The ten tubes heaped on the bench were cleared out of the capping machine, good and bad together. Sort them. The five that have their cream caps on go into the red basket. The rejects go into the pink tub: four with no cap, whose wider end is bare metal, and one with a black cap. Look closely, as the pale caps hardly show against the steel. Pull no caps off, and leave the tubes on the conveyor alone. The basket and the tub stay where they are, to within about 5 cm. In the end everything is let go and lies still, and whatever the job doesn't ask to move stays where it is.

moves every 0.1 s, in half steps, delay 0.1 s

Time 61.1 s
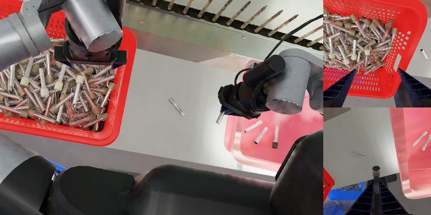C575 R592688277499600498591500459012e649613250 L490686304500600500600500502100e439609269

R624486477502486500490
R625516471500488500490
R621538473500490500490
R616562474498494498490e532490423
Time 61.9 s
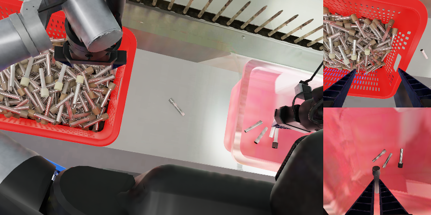C575 R637704269499600500597501475012e666604223 L490686304500600500600500502100e439609269

R603592474498498498490
R602590476498498498490
R600588476498498500490
R586574480
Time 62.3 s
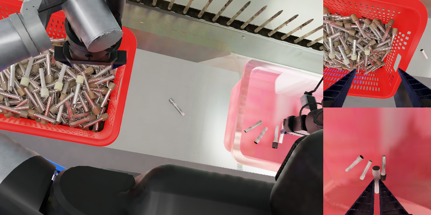C575 R660725265499600500598501481012e665611220 L490686304500600500600500502100e439609269

R576562479500502498490
R553544487
R539532489500500498490
R520516497e492520499
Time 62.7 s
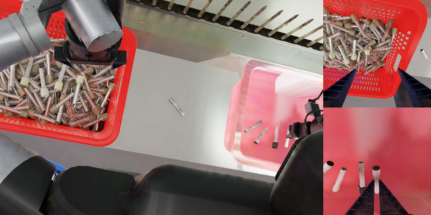C575 R672735262501600500598499482012e663617220 L490686304500600500600500502100e439609269

R506506499e495512497
hold
hold
hold
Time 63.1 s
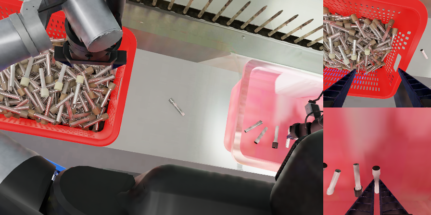C575 R672735262501600500598499481012e662619220 L490686304500600500600500502100e439609269

R500500500500502500519
R500500500500502500519
R500500500500500500514
hold
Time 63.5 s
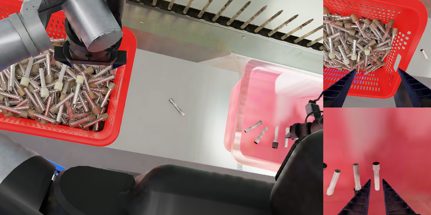C575 R673735262501600500598499481029e662619220 L490686304500600500600500502100e439609269

hold
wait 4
R484486504
R469472508500496500500
R441450514500490500500
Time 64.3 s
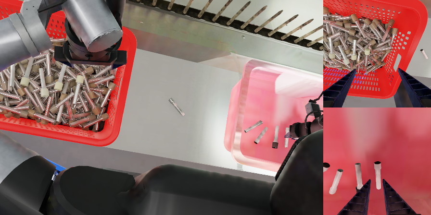C575 R670733263501600500598499481029e663616220 L490686304500600500600500502100e439609269

R422434519500488502500
R405422525500484502500
R401414526500484500500
R395410531502484502500
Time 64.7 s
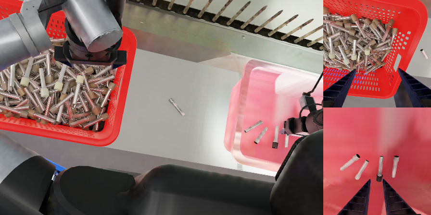C575 R655720266501600499599499488029e666610220 L490686304500600500600500502100e439609269

R397410530502484502500
R397410530502484502500
R395410531502484500500e489508538
R389420531502482502500e479524553
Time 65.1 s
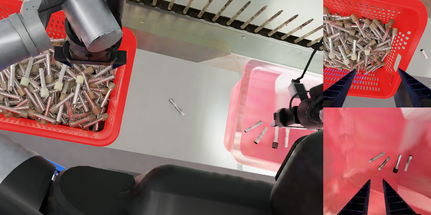C575 R631699271501600498600499499029e664607228 L490686304500600500600500502100e439609269

R386426536504480501500
R380444535502476502500
R371460534502472502500
R373494530500468500500
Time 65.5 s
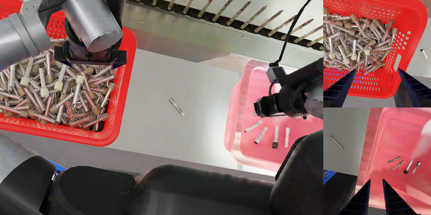C575 R606687278500600500599500515029e655614243 L490686304500600500600500502100e439609269

R375520533500464500500
R391556527500466498500
R403580526500466498500e413530556
R418600517498466498500e417532540
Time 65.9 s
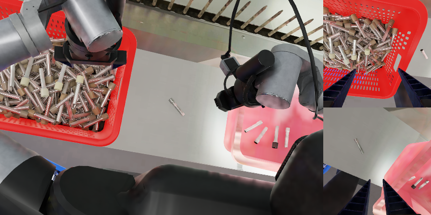C575 R582698284500600500592500540029e637623257 L490686304500600500600500502100e439609269

R430608520502468498500
R437610513500472498500
R441606512498472498500
R457584510498478498500
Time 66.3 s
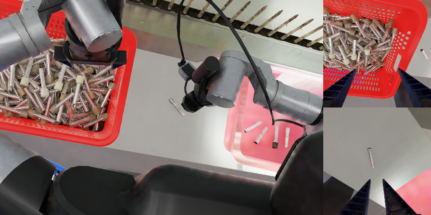C575 R568717288500600501581500558029e622629262 L490686304500600500600500502100e439609269

R471562508500486498500
R489532506500494498500
R498510500
hold
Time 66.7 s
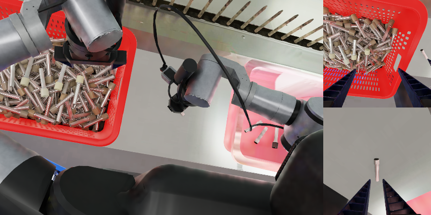C575 R563727289501600500576500565029e611633262 L490686304500600500600500502100e439609269

hold
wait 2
R500524498
R502550498
R506554497
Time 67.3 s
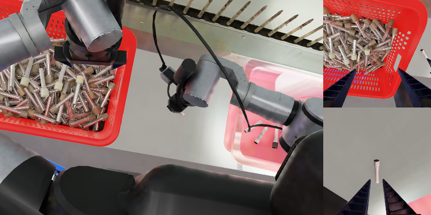C575 R562730289500600500575500566029e610634262 L490686304500600500600500502100e439609269

R506544499
R502536500
R502532500
R502518500502500500470
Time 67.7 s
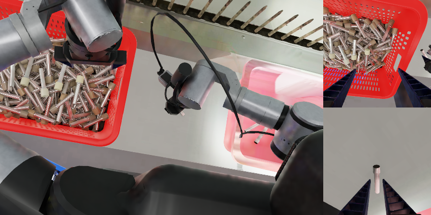C575 R562739289500600500575500566029e607637260 L490686304500600500600500502100e439609269

R504506499502500500470
R502500500500500500485
R500500500500500500489
R500500500500500500489
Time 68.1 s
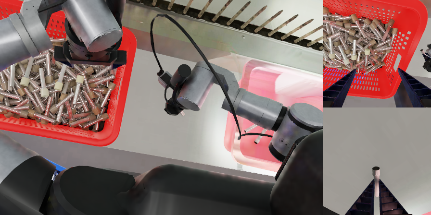C575 R563740289500600500575500566011e607638259 L490686304500600500600500502100e439609269

R500500500500500500489
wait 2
R500484500
R500470500
R500446502
R500430502500502500490
R516418500500520502490
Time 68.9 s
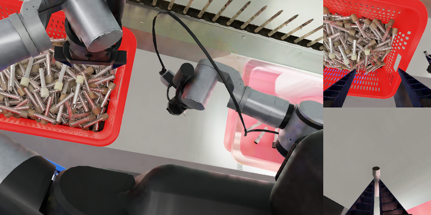C575 R564731288501600500576499565011e612635261 L490686304500600500600500502100e439609269

R534412495502536502490
R538430497502532500490
R525448494500524502490
R514474496500512502490
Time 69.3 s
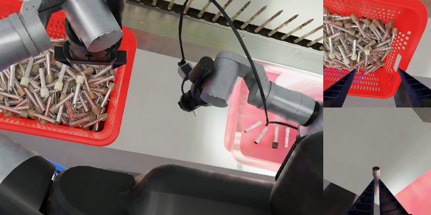C575 R570718288501600500588499547011e621631261 L490686304500600500600500502100e439609269

R502492500
hold
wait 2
R512476496500506500490
R523454493500510500490
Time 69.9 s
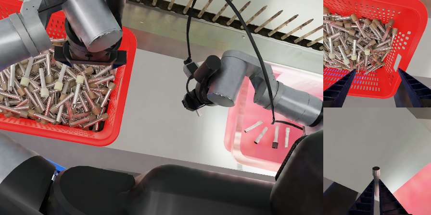C575 R572715287501600500590499543011e625629261 L490686304500600500600500502100e439609269

R545424492500516500490
R557402488500522502490
R575400488502524502490
R586406482502526500490
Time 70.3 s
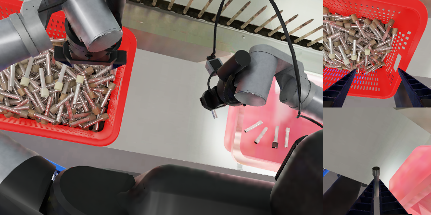C575 R585696284500600499596500528011e639621256 L490686304500600500600500502100e439609269

R608434475502526500490
R618460474502526500490e595436424
R625496467500524500490e583446412
R625520471502522500490
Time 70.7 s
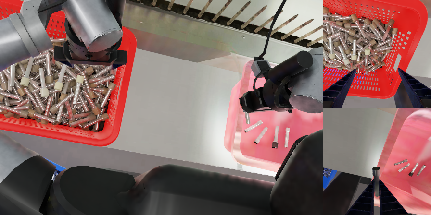C575 R609687279500600500600500509011e656610243 L490686304500600500600500502100e439609269

R622544465498520500490
R619556468500516498490
R615570468500514498490
R611576471498512498490
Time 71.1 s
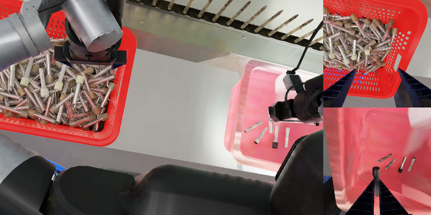C575 R630697273500600501600500499011e665605228 L490686304500600500600500502100e439609269

R613580468498512498490
R613580468498512498490
R612582464498514498490e498532468
R610582467498514498490e494542475
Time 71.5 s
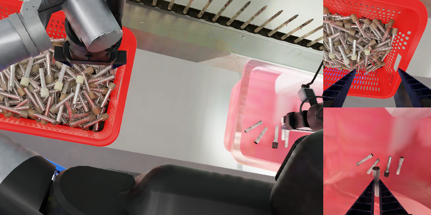C575 R655715267500600500600500492011e666607220 L490686304500600500600500502100e439609269

R609580469498514500490
R610576475500514498490
R596564477500512498490
R578554479500510498490
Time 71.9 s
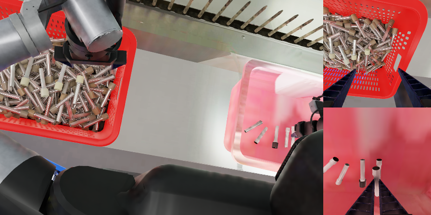C575 R675731262500600500599500485011e664616219 L490686304500600500600500502100e439609269

R559538486500508498490
R543526490500506498490
R524510499
R508502501
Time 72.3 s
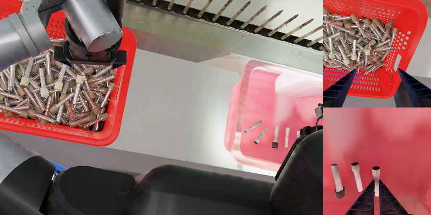C575 R684737259501600499598499481011e661622221 L490686304500600500600500502100e439609269

R501498504
hold
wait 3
R500500502500500500519
R500500502500500500519
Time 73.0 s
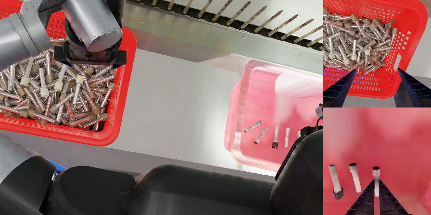C575 R684737260501600500598499481015e661622221 L490686304500600500600500502100e439609269

R500500500500500500514
hold
hold
hold
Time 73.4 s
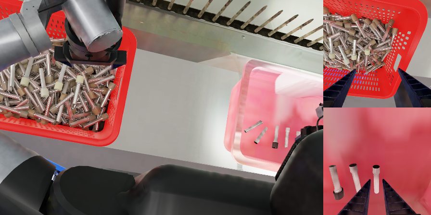C575 R684737260501600500598499481029e661621221 L490686304500600500600500502100e439609269

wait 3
R500480500
R500458500
R502426500
R498404498
R486386504
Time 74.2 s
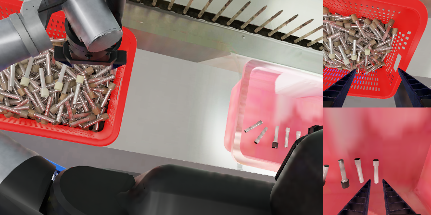C575 R685725260501600500598499480029e665613217 L490686304500600500600500502100e439609269

R471380506
R431402514
R399426518
R378444523
